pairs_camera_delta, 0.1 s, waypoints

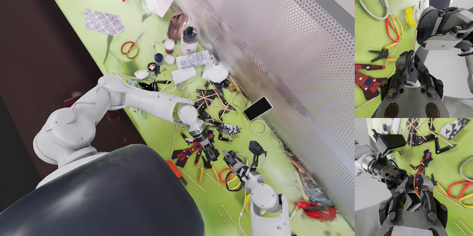R 212 154 827, -36 -48 80, 66 47 59, 22. L 166 181 845, 52 83 23, 9 21 -97, 0. Camera 1028, 0 -25 -97

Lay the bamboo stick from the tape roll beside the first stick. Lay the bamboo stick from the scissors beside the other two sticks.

R: position x=-5 y=-3 z=+10 rotation rx=-0.3 ry=-0.2 rz=-0.1 grip=-1 | L: position x=+0 y=+0 z=+0
